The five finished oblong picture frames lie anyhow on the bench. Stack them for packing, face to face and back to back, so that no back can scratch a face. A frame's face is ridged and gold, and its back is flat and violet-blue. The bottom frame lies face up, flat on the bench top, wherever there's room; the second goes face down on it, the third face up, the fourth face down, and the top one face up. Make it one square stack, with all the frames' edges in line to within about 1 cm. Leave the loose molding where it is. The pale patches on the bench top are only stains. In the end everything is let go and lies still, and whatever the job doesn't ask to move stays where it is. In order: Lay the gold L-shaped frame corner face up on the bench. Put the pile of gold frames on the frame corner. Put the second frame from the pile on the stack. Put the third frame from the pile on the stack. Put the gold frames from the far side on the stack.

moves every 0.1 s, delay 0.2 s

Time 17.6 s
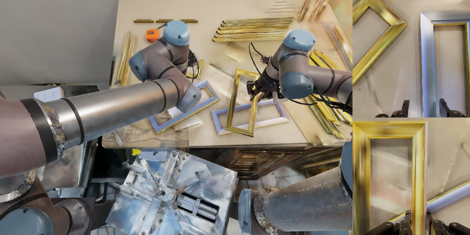C567 R587670347498600494595500469024 L501668355499600499551500414046

R393492490503534499490 L389490506
R391494490503535499490 L388493506
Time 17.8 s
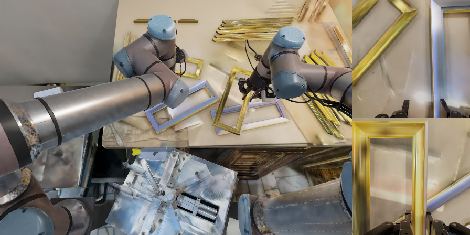C567 R576667346498600495591500458024 L489664356499600499551500414046

R390496490502535498490 L396494505
R390497490502535498490 L404495505
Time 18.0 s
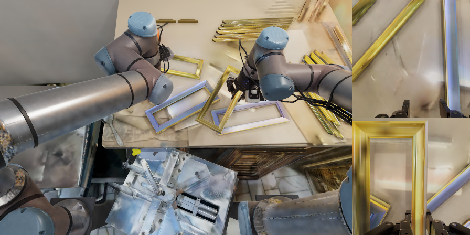C567 R563666345498600497584500446024 L476663357499600499551500414046

R398497491502532498490 L424496503
R406498491502529498490 L442497503
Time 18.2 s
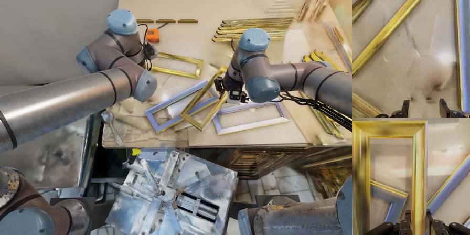C567 R550666344498600498575500434024 L463662358499600499551500414046

R426498493502523499490 L463498501
R443498494501518499490 L478498501
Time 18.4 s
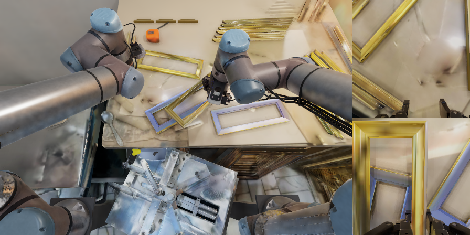C567 R537665343499600499565500424024 L453662359499600499551500414046

R463499496501511499490 L489499501
R478499498501507500490 L495499500
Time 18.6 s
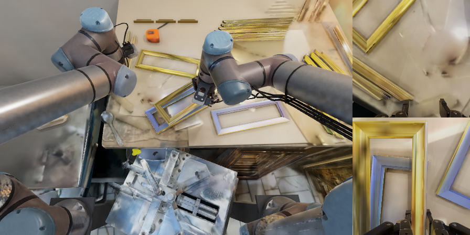C567 R528665342500600499557500418024 L447662359499600499551500414046

R489499499500503500490 L498499500
R495499500
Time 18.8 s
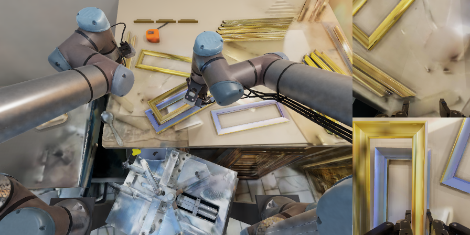C567 R522665342500600500552500415024 L446662359499600499551500414046

R497499500
hold
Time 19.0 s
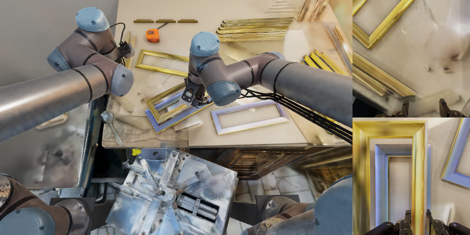C567 R521665342500600500550500414024 L445662359499600499551500414046

hold
hold
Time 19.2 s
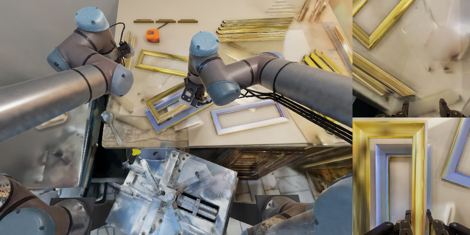C567 R521665342500600500550500414024 L445662359499600499551500414046

hold
hold
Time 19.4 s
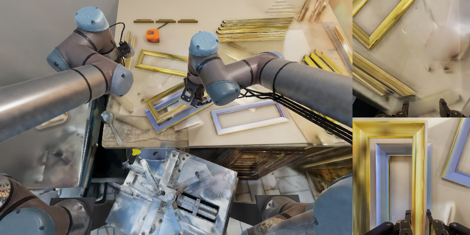C567 R520665342500600500550500414024 L445661359499600499551500414046

hold
R499510490
R498520480
R498527479
R498530480
